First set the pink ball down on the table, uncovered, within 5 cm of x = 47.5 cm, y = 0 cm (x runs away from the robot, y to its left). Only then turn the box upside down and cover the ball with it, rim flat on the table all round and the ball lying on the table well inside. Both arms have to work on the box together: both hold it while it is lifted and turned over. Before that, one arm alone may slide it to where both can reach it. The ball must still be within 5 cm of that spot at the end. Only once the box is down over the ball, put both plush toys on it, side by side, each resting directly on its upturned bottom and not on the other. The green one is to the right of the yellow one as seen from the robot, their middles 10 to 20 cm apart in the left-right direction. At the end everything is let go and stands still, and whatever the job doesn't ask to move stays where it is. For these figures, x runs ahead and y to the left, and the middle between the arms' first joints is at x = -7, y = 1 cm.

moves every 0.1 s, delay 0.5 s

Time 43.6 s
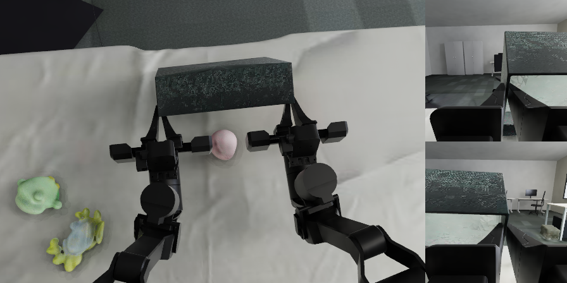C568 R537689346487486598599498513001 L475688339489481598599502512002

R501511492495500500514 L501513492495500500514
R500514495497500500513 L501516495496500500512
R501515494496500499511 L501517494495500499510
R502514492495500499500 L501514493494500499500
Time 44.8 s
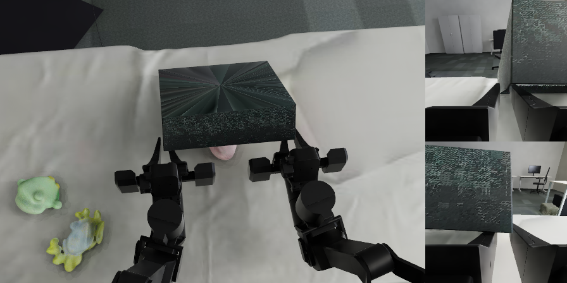C568 R538702335487509599599498513014 L477702328489505599599502511012

R501513492494500499500 L501515491494500499500
R502513492494500499500 L501514492493500499500
R502513492494500500500 L501514492493500499500
R501511493495500500500 L501511493495500500500
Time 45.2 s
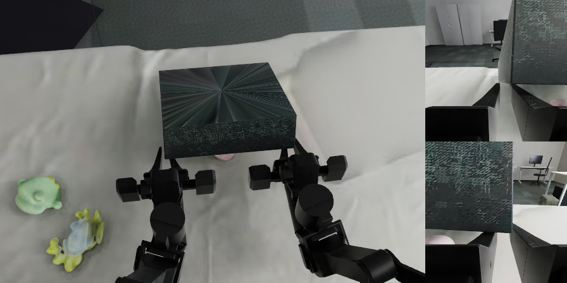C568 R539707331488517598599498513014 L477706325488513598599502511012

R501510494495500500500 L500512494495500500500
R501512494494500499500 L501513494494500500500
R502514494493501499500 L501515493493500499500
R502513494494501500500 L501514493493500499500
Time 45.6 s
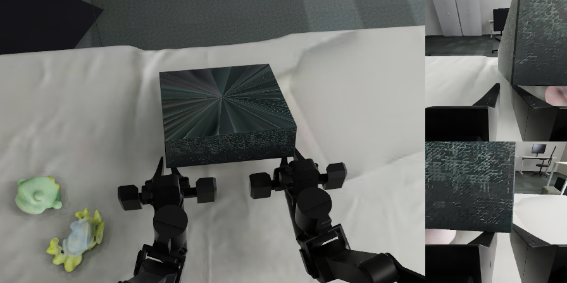C568 R540712328488525596599497514014 L478712321489522597599502511012

R501513494494500500500 L500514493493500499500
R501512494494500499500 L501513493494500500500
R501510495495500499500 L501511494495500500500
R501508496496500500500 L501510496496500500500
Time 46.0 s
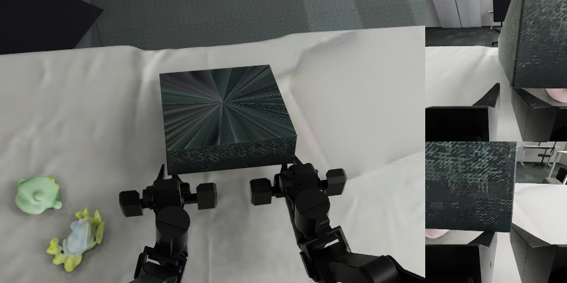C568 R540717325488533594599497514014 L478716319489529595599502511012

R501508497497500500500 L500510497496500500500
R501509497496500500500 L501509497496500499500
R501508498497500500500 L500509498496500500500
R501507498497501500500 L500508498497500500500
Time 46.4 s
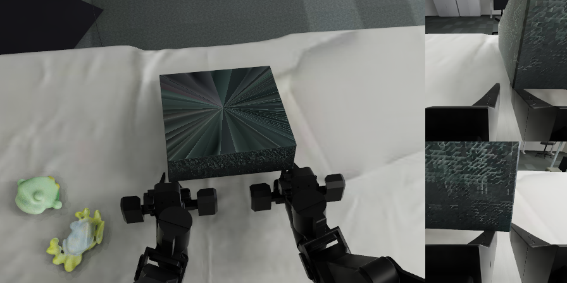C568 R540722323489541591599497514014 L478721316489537592599502511012

R500506498 L500508498497500500500
R500506498497500500500 L500507498
R501504499 L500506498498500500500
R501504499498500500500 L500506498497500500500
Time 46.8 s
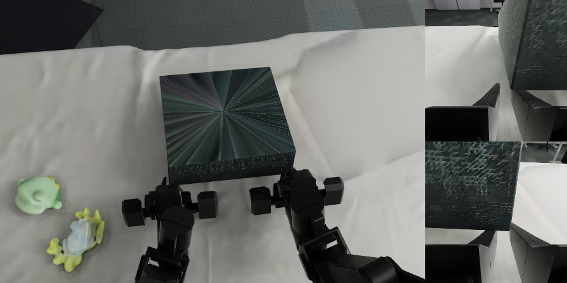C568 R541725321489546588599498514014 L478724315489542590599502512012

R501504499 L500505498
R500505499498500500500 L501505498498500500500
R500505499 L500505499498500500500
R501504499498501500500 L500505499
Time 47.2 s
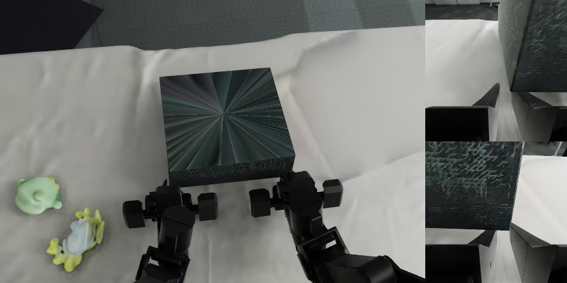C568 R541728320489549587599498514014 L478727314489545589599502511012

R501504499498501500500 L500505498498500500500
R500505499498500500500 L500506498497500499500
R500504499498500500500 L500506498
R501504499 L500505499498500500500
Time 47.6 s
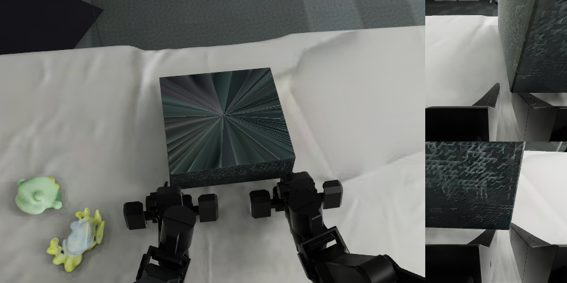C568 R541729320489551585599498514014 L479729313489547587599502511012

R501503499 L500504499
R501502500
hold
hold
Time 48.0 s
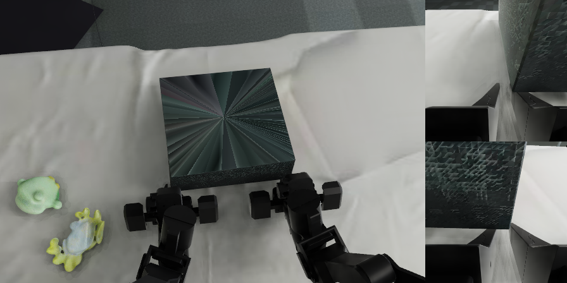C568 R541731319490553584599498514014 L478731313489550586599502512012

hold
hold
hold
hold
